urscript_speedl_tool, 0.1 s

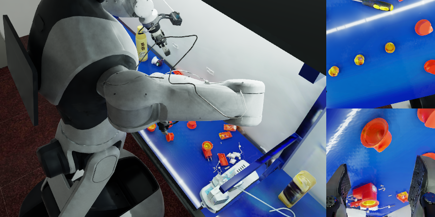R 16 853 641, 15 98 9, 22 -12 97, 61. L 4 701 986, 37 92 12, 31 0 -95, 120. Camera 941, 0 75 66, 100 0 0

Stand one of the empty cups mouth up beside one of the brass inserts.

speedl(in_tool([0.010, -0.013, 0.020, 0.02, -0.09, -0.69]), a=5) # right
rq_move(128) # right
speedl(in_tool([0.000, 0.000, 0.000, 0.00, 0.00, 0.00]), a=5) # left
rq_move(0) # left
